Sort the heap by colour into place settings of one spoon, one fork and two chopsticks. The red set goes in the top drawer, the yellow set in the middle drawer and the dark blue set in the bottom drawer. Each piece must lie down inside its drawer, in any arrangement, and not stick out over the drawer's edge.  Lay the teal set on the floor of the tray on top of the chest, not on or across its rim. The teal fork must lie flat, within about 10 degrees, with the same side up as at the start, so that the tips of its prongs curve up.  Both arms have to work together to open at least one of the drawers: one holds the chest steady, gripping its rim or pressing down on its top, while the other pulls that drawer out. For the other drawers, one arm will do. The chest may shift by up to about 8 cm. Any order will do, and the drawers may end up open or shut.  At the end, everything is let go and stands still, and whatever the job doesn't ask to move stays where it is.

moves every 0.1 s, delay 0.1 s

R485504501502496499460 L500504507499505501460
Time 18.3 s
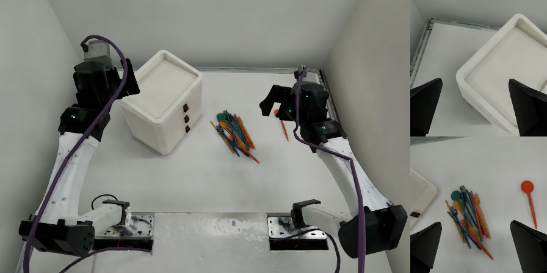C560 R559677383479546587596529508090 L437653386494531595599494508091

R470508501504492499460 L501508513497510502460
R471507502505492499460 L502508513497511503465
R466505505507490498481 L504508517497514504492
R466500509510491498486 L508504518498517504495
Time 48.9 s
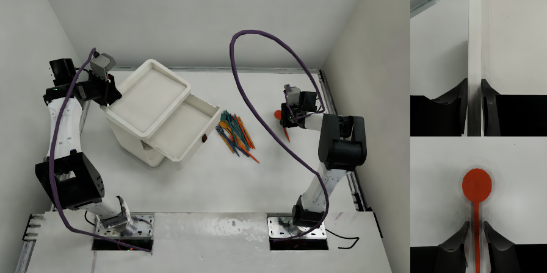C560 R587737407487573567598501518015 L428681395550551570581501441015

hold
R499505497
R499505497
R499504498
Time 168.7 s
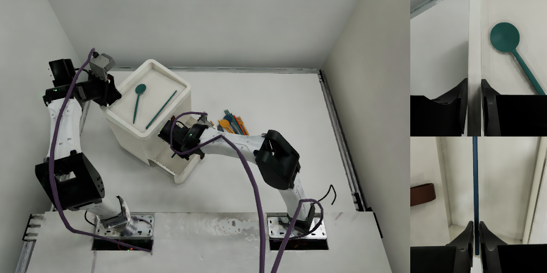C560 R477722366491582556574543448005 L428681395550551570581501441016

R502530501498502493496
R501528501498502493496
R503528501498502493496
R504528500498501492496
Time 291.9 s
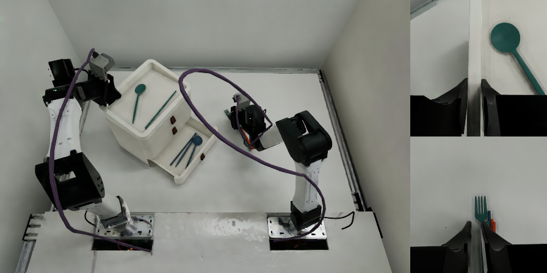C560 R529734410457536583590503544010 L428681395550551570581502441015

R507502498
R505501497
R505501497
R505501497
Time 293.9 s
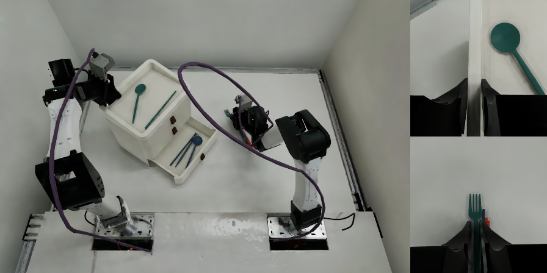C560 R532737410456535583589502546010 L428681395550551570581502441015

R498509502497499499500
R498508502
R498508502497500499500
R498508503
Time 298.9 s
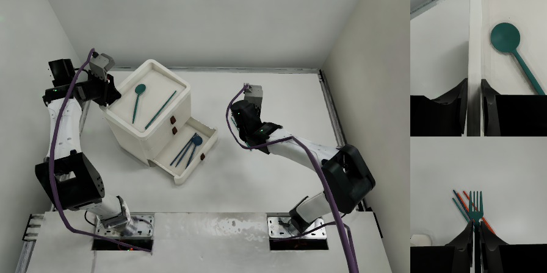C560 R540702390515543589599496485005 L428681395550551570581502441016

R499477503507502504495
R499487502504501503495
R498496502
R498501502
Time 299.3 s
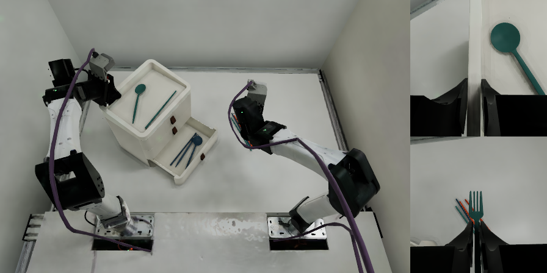C560 R540695390516538591598501483005 L428681395550551570581502441016

R498502502
R498502502
R498502501
R498503501
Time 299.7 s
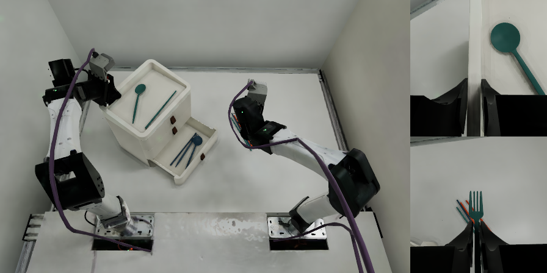C560 R540695391516538591598501482005 L428681395550551570581502441016

R499503501
R499503500
R499503500
R499503500
R499503500
R499502500
hold
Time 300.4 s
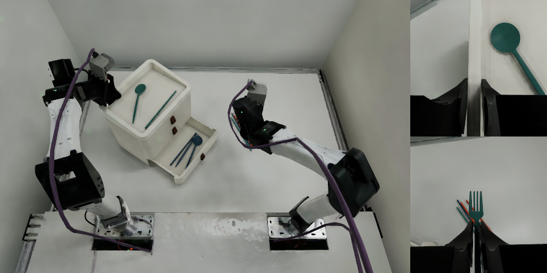C560 R540695391516538591598501482005 L428681395550551570581502441016

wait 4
R489492502501498500495
R478481504502497501495
R463469506503495503495
R455462505503495503495
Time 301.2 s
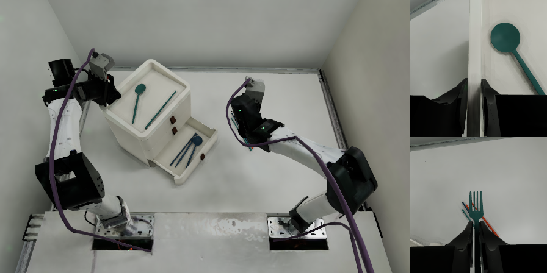C560 R535691392513536592599504485005 L428681395550551570581502441016

R454461504503495502495
R456463504502496501495
R459466504501497500495
R461467505501498499495
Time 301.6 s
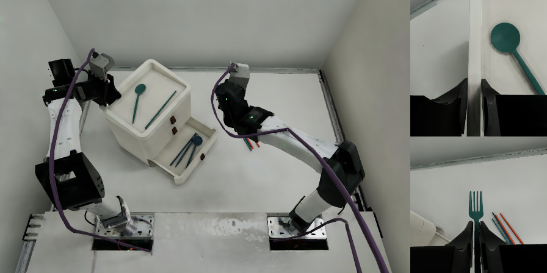C560 R518676395501531595599512495005 L428681395550551570581502441016

R460467505502498499495
R459469504502497499495
R461477504502497499495
R464485504501497499495
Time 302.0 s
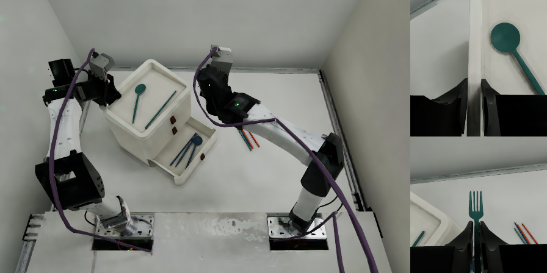C560 R501662397494526596598517501005 L428681395550551570581502441016

R469492504501498498495
R467499505501498498495
R464502505502497498495
R463504505502497498495
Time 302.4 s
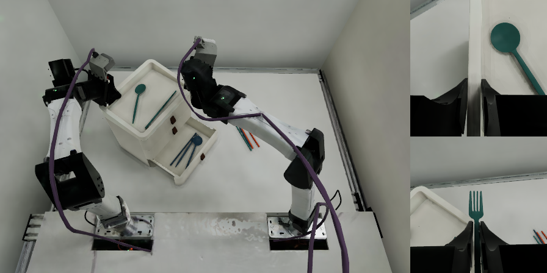C560 R488657399488523597597521507005 L428681395550551570581502441016

R461506505503496498495
R460505506504496499495
R461504506504496500495
R460502507505496501495
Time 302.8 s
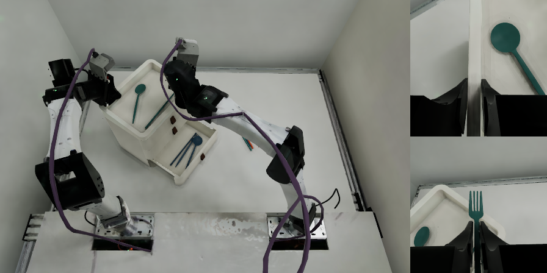C560 R475659401484521596597522512005 L428681395550551570581502441016

R462501506505495502495
R467500505504496502495
R472500503504496501495
R478499502503496501495
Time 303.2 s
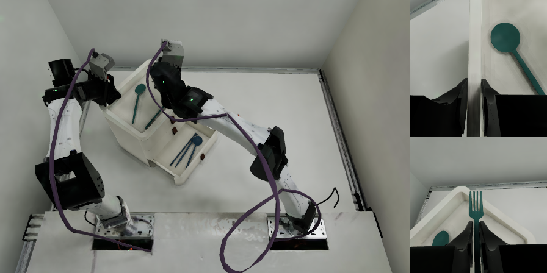C560 R464661403480517596596525516005 L428681395550551570581502441016

R483501500502497499495
R485501500502497499495
R486501500502497499495
R487505499501497497495
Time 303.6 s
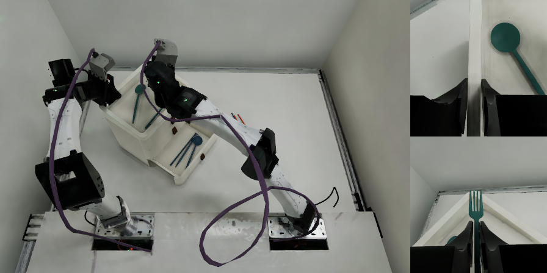C560 R459660404477513596594527518005 L428681395550551570581502441016

R488506499500497497495
R488506499500497497495
R489509499499497496495
R491510498499498495495
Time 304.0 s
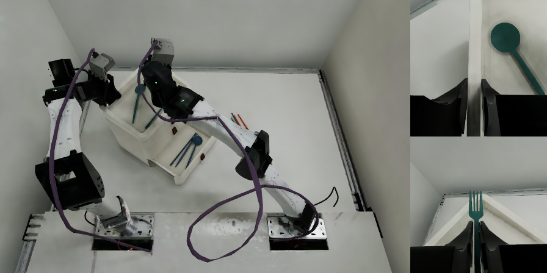C560 R456658405476511596593529520005 L428681395550551570581502441016

R494511497499498494495
R497513496498498493495
R499512496498498493495
R499509497498499494495
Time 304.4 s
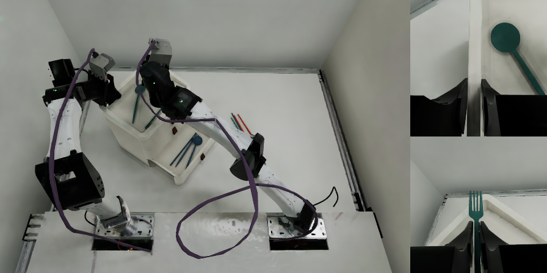C560 R454659405475510596593529521005 L428681395550551570581502441016

R499509497499499495495
R499506497499499496495
R499504498
R499504498
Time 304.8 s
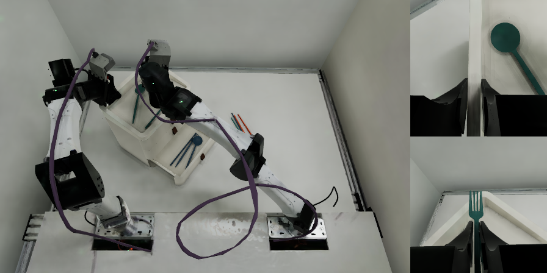C560 R454660405475512596594527522005 L428681395550551570581502441016

R500503500
hold
R501493499
R502492500
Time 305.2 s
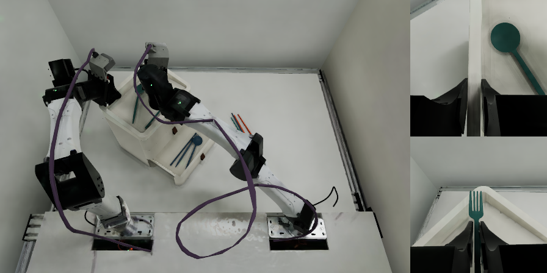C560 R453664405474514596595524522005 L428681395550551570581502441016

R502492500
R502492500
R501492500
R501491499
R502491500
R502491499
R500499500
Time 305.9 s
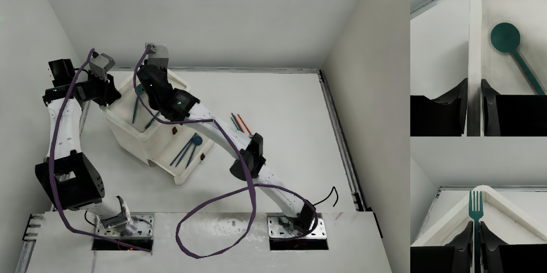C560 R453664405474514596595524522005 L428681395550551570581502441016

R499507501
R499507501
R497508502502500503495
R497508503502500504495
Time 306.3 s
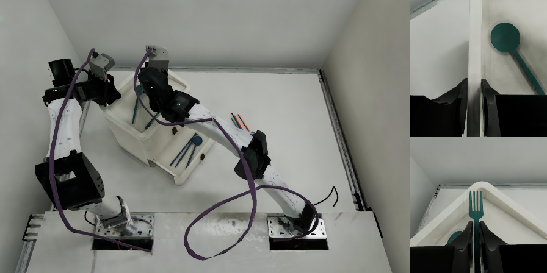C560 R453667404475515596595523522005 L428681395550551570581502441016

R497509502502500503495
R498504502502500503495
R498501502502500503495
R499501502501500503495
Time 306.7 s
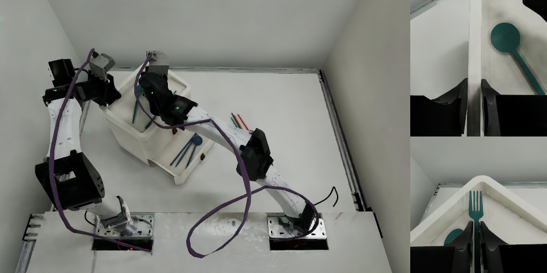C560 R453671405474514596595524522005 L428681395550551570581502441016

R500502501
R500505501
R500506502
R500504502
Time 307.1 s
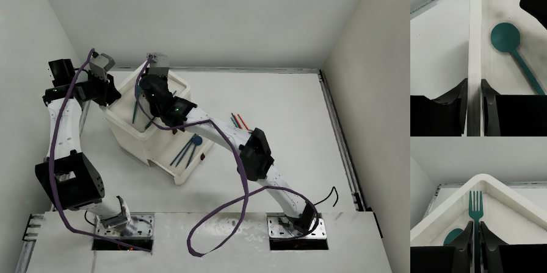C560 R452673405474513596594525522005 L428681395550551570581502441016

hold
hold
hold
hold
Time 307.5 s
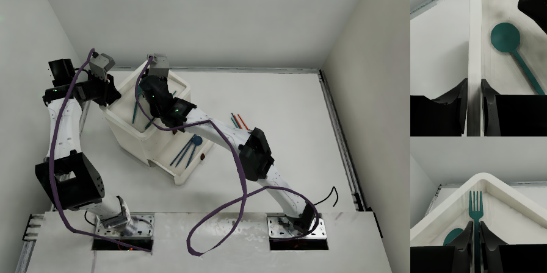C560 R452673405474513596594525522005 L428681395550551570581502441016

R501504501
R501506501
R501506501
R501506501
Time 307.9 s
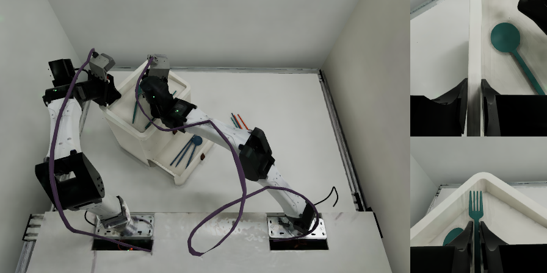C560 R452673405474512596594526523005 L428681395550551570581502441016

R500506502
R500506502500500499514
R500506502499500499512
R500506502499500499510
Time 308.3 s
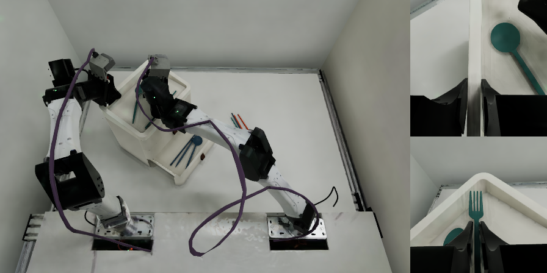C560 R452673405474512596594526523011 L428681395550551570581502441016

R501505501
R500505501
R500505501
R500505500
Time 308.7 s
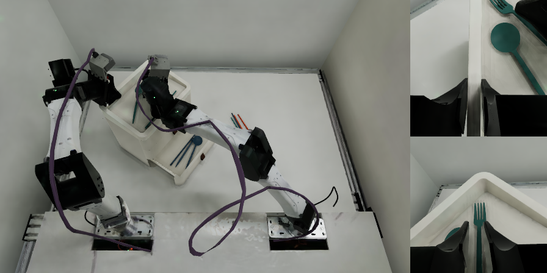C560 R452674405473512596594526523017 L428681395550551570581502441016

R500505500
R500505500
R500505500
R500505500
R500504500
R500504500
R500504500
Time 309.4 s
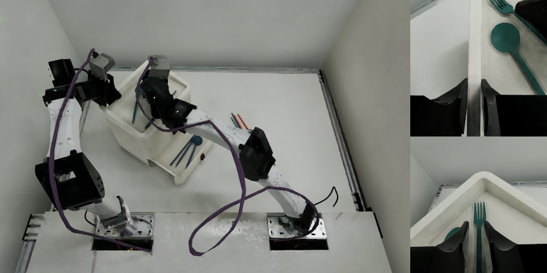C560 R452674405473512596594526523017 L428681395550551570581502441016

R500503500
R500503500
R500503500
R500502500
hold
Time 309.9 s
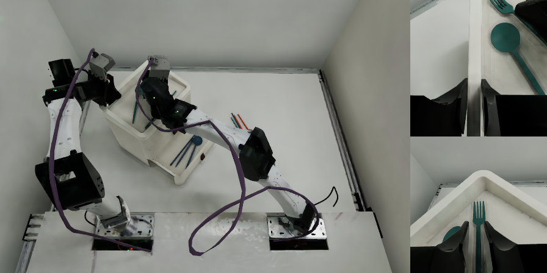C560 R452674405473512596594526523017 L428681395550551570581502441016

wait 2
R503485499502501502500
R505470498504501504500
R519459502506504505500
R533449507507507506500
R546449512507510505500
R554450518507513504500
R557458522507515503500
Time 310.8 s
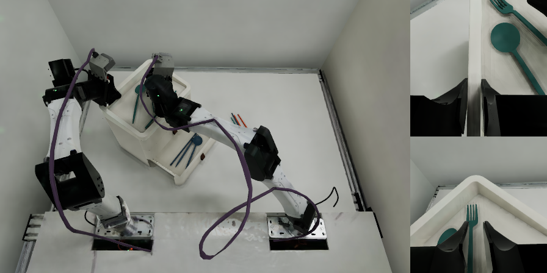C560 R458670406476512596594526520017 L428681395550551570581502441016

R555471522505514501500
R552482519503513499500
R549487517502511498500
R547492516499508497492
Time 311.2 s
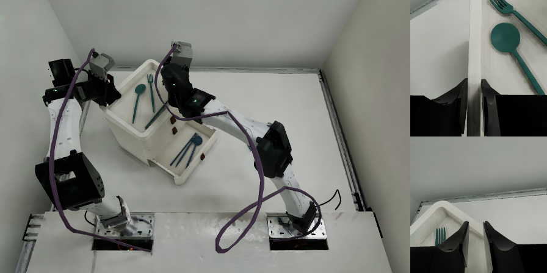C560 R473666413488510599596525509017 L428681395550551570581502441016

R546496516496504496492
R544499515494501496495
R539509512490496495500
R533518510486493495500
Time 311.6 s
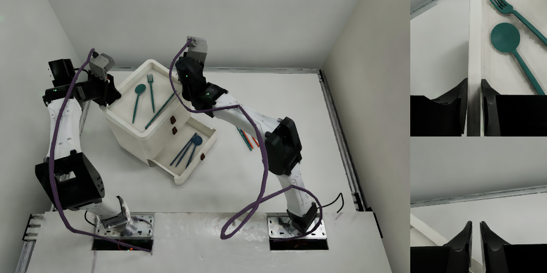C560 R487669420494516599598520502008 L428681395550551570581502441016

R523520506486491496500
R520524505485490495500
R520527504484489495500
R518523502486489496500
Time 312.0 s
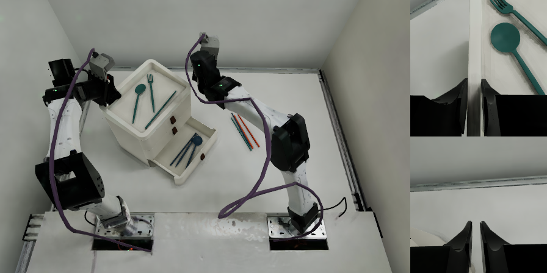C560 R496677424490530595599515505008 L428681395550551570581502441016

R520526501486489495500
R521529500486489495500
R519530498486488494500
R519531495488487494500
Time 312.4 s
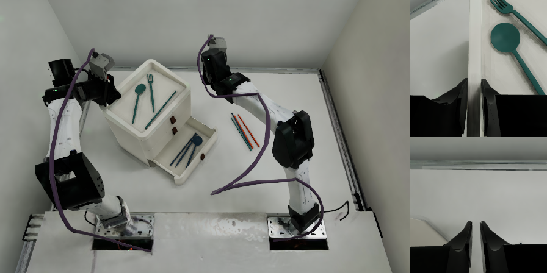C560 R504687426485545588599513510008 L428681395550551570581502441016

R518533492490487494500
R517538489490486494500
R509519492495489496500
R506510493499489498500
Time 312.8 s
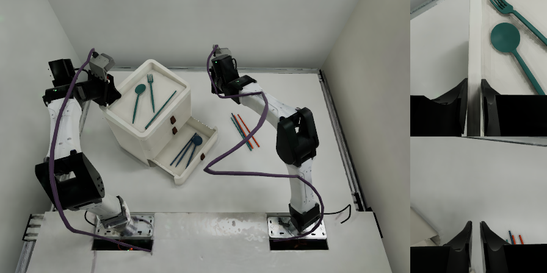C560 R511703423481560578598508518008 L428681395550551570581502441016

R506508493501489499500
R511518490500488498500
R506509496502490499500
R508508500502490499500
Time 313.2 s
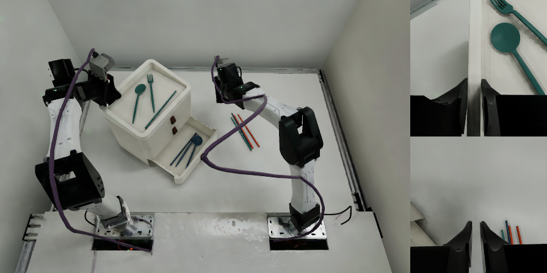C560 R515713418477567570596506526008 L428681395550551570581502441016

R506507501503489500500
R508516497502488499500
R506510498503490500500
R508510501504492500500
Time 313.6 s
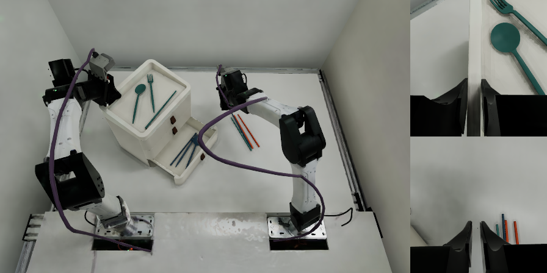C560 R520723415474572565594506532008 L428681395550551570581502441016

R507506506506492501500
R508508507506493501500
R508508507506494500500
R504502509506495501500
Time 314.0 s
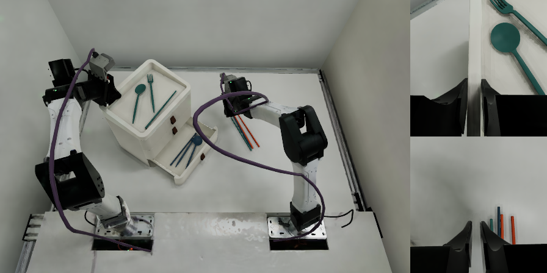C560 R525730412472574562593505536008 L428681395550551570581502441016

R502501509507495501500
R501501509506496501500
R502503509506497500500
R503502509505497500500
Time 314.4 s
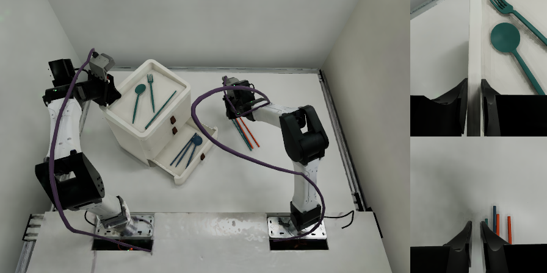C560 R527733412470573562592505538008 L428681395550551570581502441016

R502502509505497500500
R503504508504497500500
R503506508504498500500
R502506507504498500500
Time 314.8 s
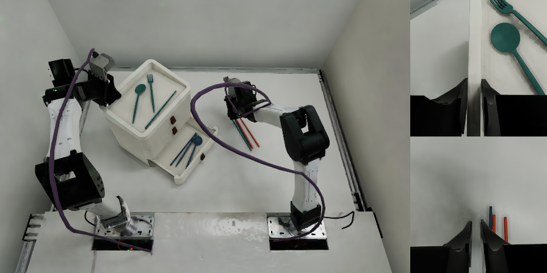C560 R528734413470572563592504539008 L428681395550551570581502441016

R500505507504498500500
R499504507503498500500
R498503507503498500500
R498503507503498500500
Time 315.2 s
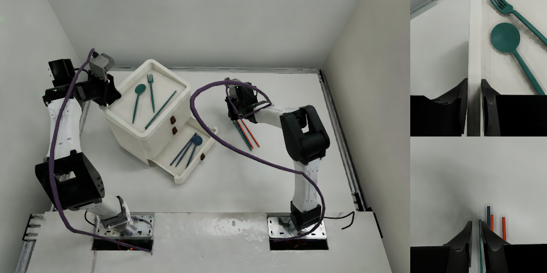C560 R529735413470571564592504539008 L428681395550551570581502441016

R499503506503498500500
R499503506502498500500
R499504505
R500505503
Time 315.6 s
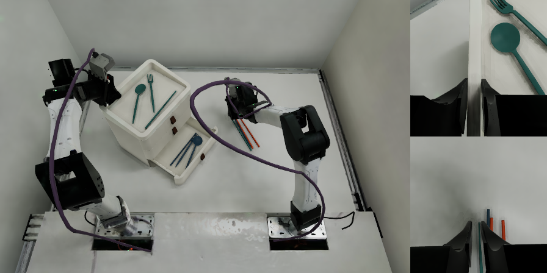C560 R529735414469570565592504540008 L428681395550551570581502441016

R499503502
R499499502
R499496502
R499496502
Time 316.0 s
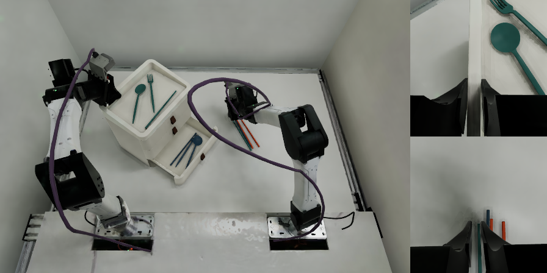C560 R529737414469570564591503541008 L428681395550551570581502441016

R499496501
R499496502
R499496502
R499497501
R499497502
R499497501
R501501500500500499500
R504505498499500498500
R504505498
R504509497
R504512496498500498500
R504514496497500498500
R504517495496500498500
R505519494496500497500
R505519494496500497500
R504515495497500498500
R504512496497500498500
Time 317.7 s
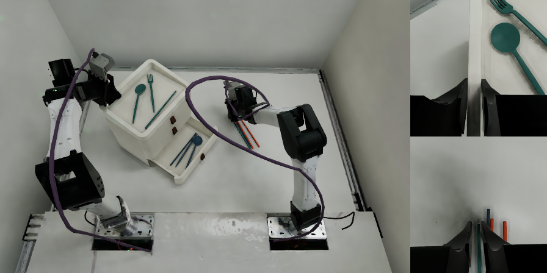C560 R529740414469572563591503541008 L428681395550551570581502441016

R504510496498500498500
R503510496
R503509496
R503509496
R503509496
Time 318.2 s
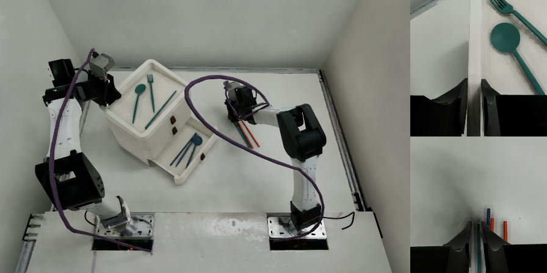C560 R529740413470572562591503541008 L428681395550551570581502441016

R503507497
R503507496
R502507496
R502507496
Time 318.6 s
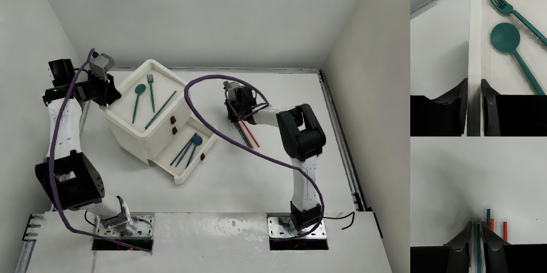C560 R529741414470572562591502542008 L428681395550551570581502441016

R502507496
R502507495
R502507495
R502506495
